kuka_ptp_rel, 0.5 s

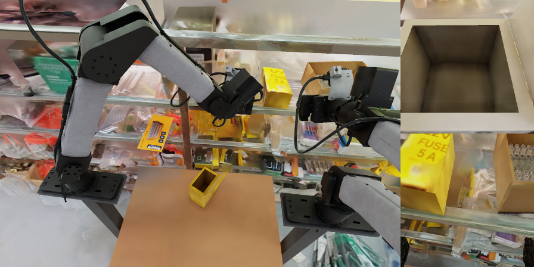R joints -3 38 17 -12 -12 -7, 265 -294 430, 83 15 -54, 17 -99 0, 94. L joints -61 122 71 4 -46 -35, 343 -63 364, 85 -8 -51, -11 -99 -2, 93. Camera -245 -33 851, 65 8 -76, 13 -99 0

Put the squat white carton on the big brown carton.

R: GRIP(94.0)
L: PTP_REL {A1 0.08, A2 -0.22, A3 -0.42, A4 0.61, A5 0.26, A6 0.00}
L: GRIP(70.3)
